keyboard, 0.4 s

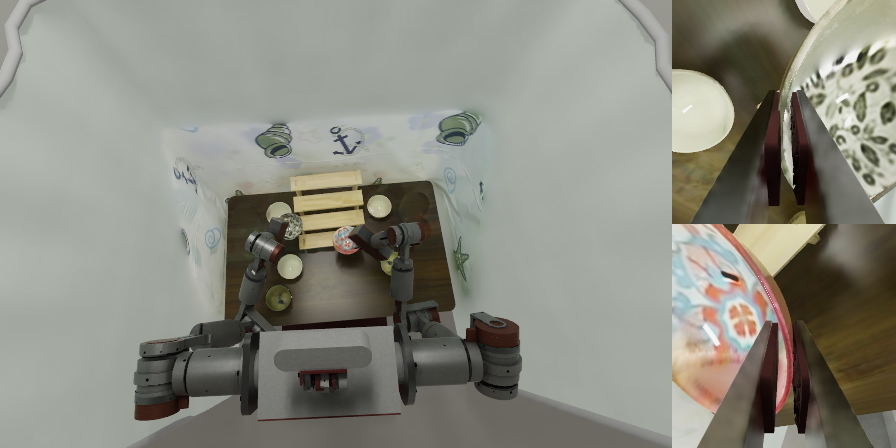R 70 1246 320, -33 94 12, 77 33 -55, 6. L -227 1230 357, 14 94 31, 38 -34 86, 4. Camera 1425, -1 95 32, 100 1 0

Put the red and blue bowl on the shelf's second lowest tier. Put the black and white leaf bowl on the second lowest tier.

R> a2 r17 w23 k1 e5 l1 x6 L> d27 r16 w3 x4
